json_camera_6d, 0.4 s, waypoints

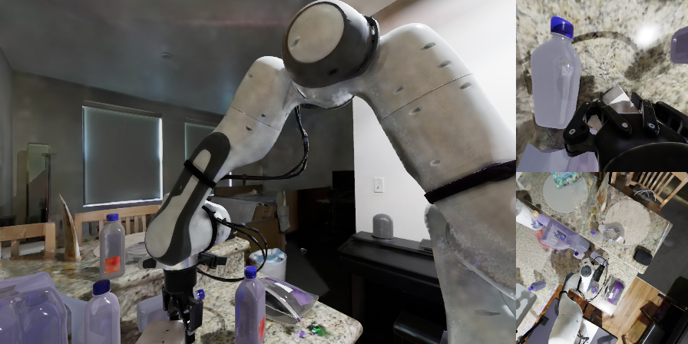R -185 392 505, 2 100 -3, 78 -3 -63, 66. Camera 406, -2 -100 1
{"arm": {"position": [-0.185, 0.392, 0.505], "rotation": [0.629, 0.007, 0.777, 0.777, -0.034, -0.628], "gripper": 0.066}}

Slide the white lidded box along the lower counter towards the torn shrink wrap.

{"arm": {"position": [-0.187, 0.392, 0.495], "rotation": [0.652, -0.005, 0.758, 0.757, -0.057, -0.651], "gripper": 0.066}}
